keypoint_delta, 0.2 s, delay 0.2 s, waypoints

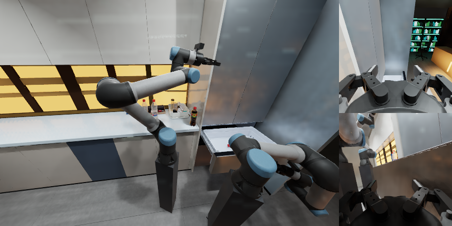R 828 776 539, -88 -18 44, 42 17 89, 85. L 301 37 724, 97 20 10, 11 -1 -99, 85. Camera 666, 0 49 87, 100 0 0

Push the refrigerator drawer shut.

R498499515501503507499501498 L498512506499505506498506497
